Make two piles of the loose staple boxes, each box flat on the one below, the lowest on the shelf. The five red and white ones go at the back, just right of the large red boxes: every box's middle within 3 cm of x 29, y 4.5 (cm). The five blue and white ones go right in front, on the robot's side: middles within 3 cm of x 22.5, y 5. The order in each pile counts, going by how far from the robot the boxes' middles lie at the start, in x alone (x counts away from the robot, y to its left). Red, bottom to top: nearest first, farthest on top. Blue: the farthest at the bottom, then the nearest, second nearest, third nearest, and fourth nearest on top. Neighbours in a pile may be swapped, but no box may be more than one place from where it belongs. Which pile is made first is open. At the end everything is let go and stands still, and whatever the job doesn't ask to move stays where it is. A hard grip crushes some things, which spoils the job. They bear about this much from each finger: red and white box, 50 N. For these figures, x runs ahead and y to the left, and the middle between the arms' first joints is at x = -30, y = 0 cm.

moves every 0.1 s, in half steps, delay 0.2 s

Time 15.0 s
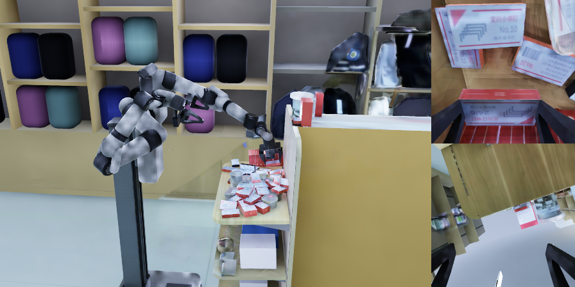C520 R488612623591541493522467592089e392654601 L569695691520598508403518513066e491619736

L506496497
L504496500
L506496499
L504498500
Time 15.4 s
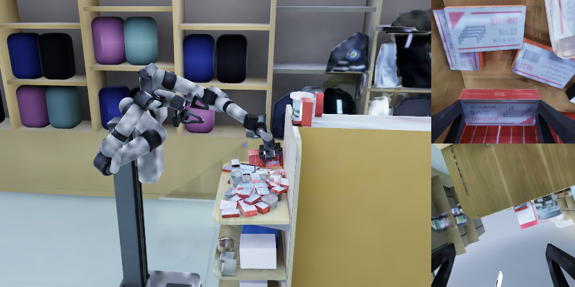C520 R488612623591541493522467592089e392654601 L569695690520598508403519513066e491620735

hold
hold
hold
L504502496
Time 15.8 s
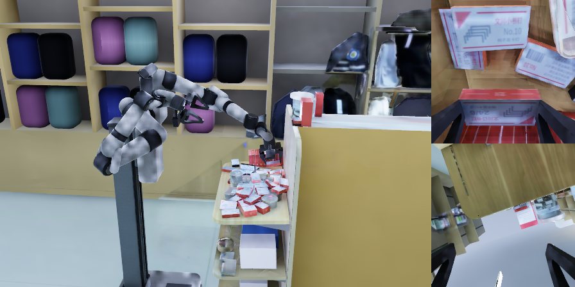C520 R488612623591541493522467592089e392654601 L569695690521598507403520513066e491620735

L507504493498502500500
L505510493
L502514496
L500516496
L500516496
